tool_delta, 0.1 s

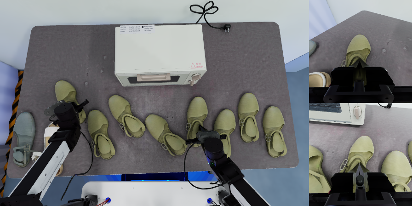R 215 723 22, -9 70 71, 99 0 13, 0. L -393 725 131, -45 64 62, 81 0 58, 0. Camera 761, 1 98 18, 100 -1 0

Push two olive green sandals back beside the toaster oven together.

R512515525502499498500 L505487529497498504500
